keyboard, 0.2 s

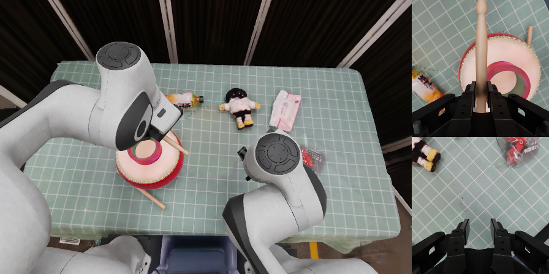R 156 671 146, 12 98 14, 69 2 -72, 32. L -137 628 251, -1 100 0, -58 -1 -81, 15. Camera 874, 1 94 35, 100 -1 0

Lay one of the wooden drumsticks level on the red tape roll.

R> a24 f15 s9 i1 q9 l2 L> a27 f5 s6 x15
